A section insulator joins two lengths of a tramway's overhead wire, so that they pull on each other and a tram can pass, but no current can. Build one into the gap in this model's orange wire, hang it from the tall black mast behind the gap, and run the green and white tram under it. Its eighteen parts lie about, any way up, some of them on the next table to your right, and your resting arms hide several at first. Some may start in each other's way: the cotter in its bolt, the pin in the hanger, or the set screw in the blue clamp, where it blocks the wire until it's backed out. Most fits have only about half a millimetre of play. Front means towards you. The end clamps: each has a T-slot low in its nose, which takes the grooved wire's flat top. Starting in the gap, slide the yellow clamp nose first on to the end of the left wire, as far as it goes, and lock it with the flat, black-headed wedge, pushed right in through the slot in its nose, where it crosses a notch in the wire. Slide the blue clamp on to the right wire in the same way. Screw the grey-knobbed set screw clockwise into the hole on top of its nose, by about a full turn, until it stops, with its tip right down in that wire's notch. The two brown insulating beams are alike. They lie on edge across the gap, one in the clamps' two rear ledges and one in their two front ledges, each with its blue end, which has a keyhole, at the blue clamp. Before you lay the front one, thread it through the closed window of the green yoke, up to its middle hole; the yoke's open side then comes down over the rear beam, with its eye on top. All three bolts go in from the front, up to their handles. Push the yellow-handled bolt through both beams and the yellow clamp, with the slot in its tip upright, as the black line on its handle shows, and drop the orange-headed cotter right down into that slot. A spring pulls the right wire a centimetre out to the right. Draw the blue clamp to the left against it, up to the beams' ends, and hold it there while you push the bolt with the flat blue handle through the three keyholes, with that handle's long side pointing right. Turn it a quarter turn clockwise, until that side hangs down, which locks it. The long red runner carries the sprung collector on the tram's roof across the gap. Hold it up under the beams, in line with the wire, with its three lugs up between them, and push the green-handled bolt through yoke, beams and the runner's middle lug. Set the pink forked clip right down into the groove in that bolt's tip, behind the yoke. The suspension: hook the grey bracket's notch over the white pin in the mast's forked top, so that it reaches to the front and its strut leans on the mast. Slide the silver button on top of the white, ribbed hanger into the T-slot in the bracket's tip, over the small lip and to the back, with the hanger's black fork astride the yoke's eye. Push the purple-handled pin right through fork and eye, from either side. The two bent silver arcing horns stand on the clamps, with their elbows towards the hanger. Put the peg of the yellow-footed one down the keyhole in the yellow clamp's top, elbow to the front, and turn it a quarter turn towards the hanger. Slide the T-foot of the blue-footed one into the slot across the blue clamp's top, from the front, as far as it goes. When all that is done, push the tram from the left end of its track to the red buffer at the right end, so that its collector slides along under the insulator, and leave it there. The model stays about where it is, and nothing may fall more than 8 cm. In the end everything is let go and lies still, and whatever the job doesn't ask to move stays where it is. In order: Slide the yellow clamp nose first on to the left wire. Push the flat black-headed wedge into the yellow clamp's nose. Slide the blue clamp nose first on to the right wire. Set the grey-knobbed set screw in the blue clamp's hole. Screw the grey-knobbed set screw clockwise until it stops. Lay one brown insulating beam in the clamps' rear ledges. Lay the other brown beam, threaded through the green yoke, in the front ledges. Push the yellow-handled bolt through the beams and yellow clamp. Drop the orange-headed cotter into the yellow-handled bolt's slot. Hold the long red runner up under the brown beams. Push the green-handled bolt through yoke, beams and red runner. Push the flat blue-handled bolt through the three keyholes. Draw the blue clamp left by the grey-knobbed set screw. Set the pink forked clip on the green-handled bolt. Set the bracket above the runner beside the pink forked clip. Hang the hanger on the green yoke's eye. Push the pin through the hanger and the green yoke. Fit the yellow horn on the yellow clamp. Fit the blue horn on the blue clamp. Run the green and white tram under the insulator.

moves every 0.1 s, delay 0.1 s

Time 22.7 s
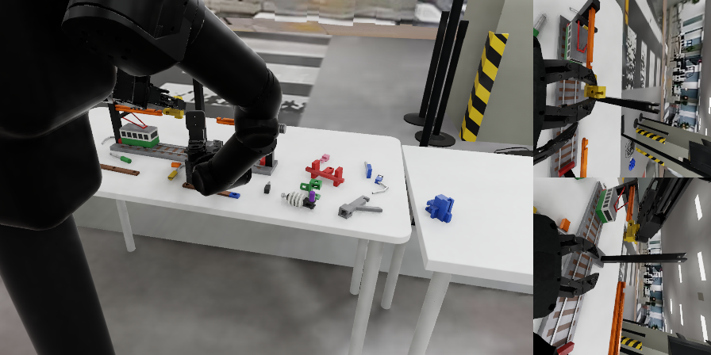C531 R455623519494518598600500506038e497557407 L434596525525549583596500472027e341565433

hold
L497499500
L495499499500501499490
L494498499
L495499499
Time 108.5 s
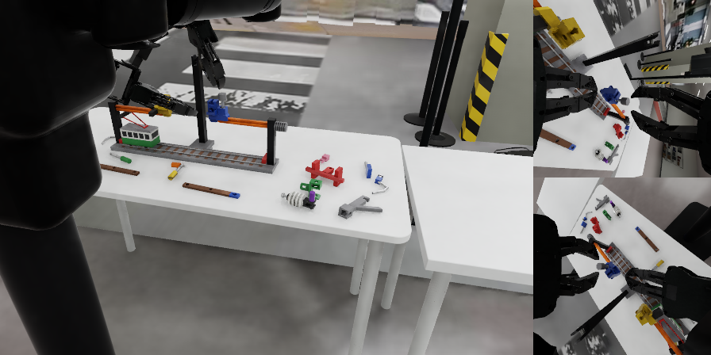C531 R466578512521597514448499585032e501509430 L450596513577549540547500411000e326543449

R498518469497509515500
R495526459497513520500
R496538453497519521500e537524466
R494545451496522520500e532528463
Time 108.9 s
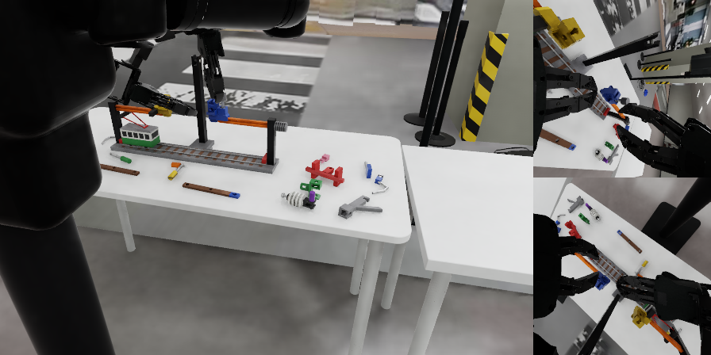C531 R465587498497600509468491594032e512517420 L450596513577549540547500412000e326543449

R495551451495524517500
R495553454495526515500
R495553459495525511500
R496551463495524508500
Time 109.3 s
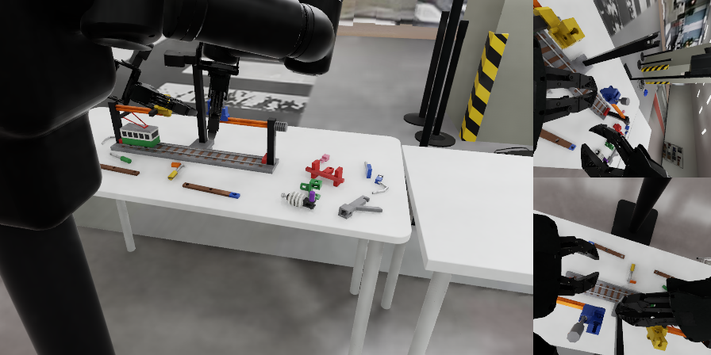C531 R464609481479598508507493600032e520529407 L450596513577549540547500412000e326543449

R496543470496520505500
R497536475496516503500
R497525484497511503500
R497519489498507502500
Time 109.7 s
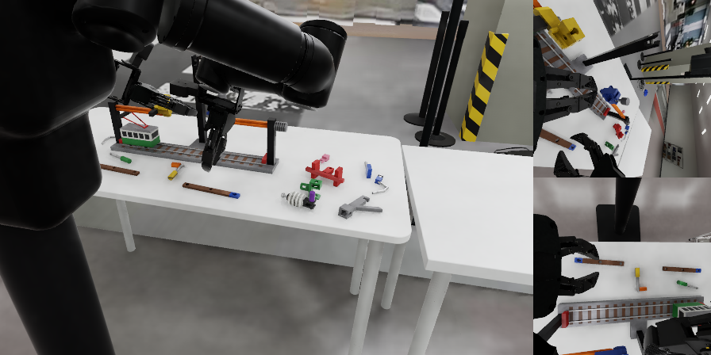C531 R463624470476597508531500595032e520538400 L450596513577549540547500412000e326543449

R499509496500504501500
R499503498
hold
hold
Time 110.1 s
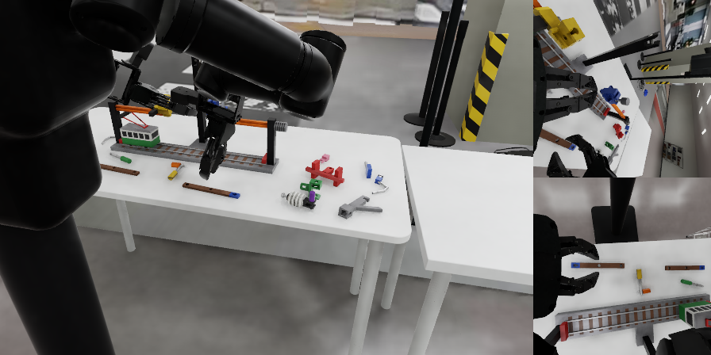C531 R463626470475596509534500594032e519541399 L450596513577549540547500412000e326543449

hold
R497508500
R494516500
R493520499
R494520500
